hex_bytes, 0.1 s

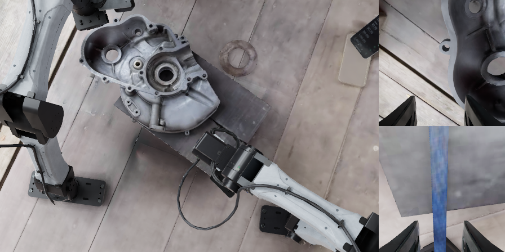R 104 951 28, 2 100 -1, 70 -1 72, 39. L -217 856 395, 3 99 17, 26 15 -95, 43. Camera 1066, 0 99 15, 100 0 0

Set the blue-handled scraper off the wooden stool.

7FE7FF81A8008008009C1800800800800800800911
